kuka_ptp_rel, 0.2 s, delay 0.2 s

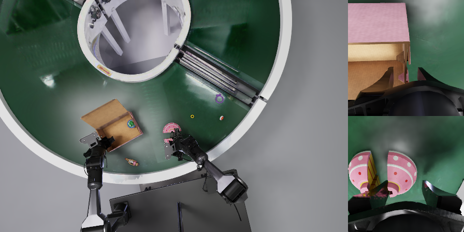R joints 34 106 -65 23 47 -66, 284 -62 37, 4 30 -95, -99 13 0, 62. L joints -5 99 -67 10 42 -26, 397 282 90, 46 17 -87, -26 97 5, 36. Camera 380 -85 1189, 4 -2 -100, -26 -97 1

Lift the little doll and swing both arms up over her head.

R: PTP_REL {A1 4.19, A2 -0.29, A3 -1.10, A4 -0.58, A5 -2.06, A6 8.34}
R: GRIP(63.1)
L: GRIP(35.7)
